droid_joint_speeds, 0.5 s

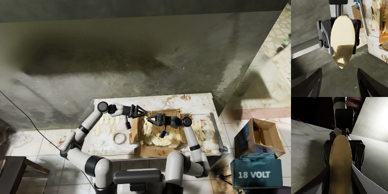R joints -2 40 5 -124 -43 -70 2, 367 -60 379, 3 97 23, -30 -21 93, 29. L joints -48 48 -36 -111 -40 -58 -8, 396 -35 401, -5 -95 -29, 32 26 -91, 52. Camera -128 -41 1332, 57 -1 -82, -4 -100 -2

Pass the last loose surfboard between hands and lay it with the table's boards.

[0.00, 0.00, 0.00, 0.00, 0.00, 0.00, 0.00, 0.72, 0.00, -0.07, -0.02, 0.01, -0.01, 0.02, -0.02, 0.42]
